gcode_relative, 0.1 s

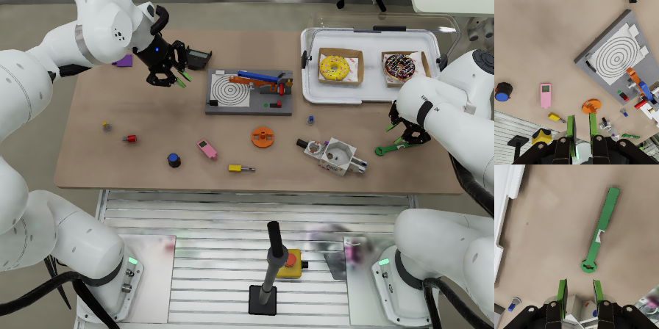R 333 -377 91, 7 19 -98, -86 -49 -15, 36. L 425 209 199, -1 -43 -90, 77 -58 27, 20. Camera -208 25 1051, 42 1 -91, 2 -100 0

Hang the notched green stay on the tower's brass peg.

T1 G91 G1 X-1.3 Y-0.9 Z-1.4 A-0.6 B0.5 C-0.8 S36.2
T2 G91 G1 X-0.4 Y0.5 Z0.2 A0.0 B-0.4 C-0.5 S20.6
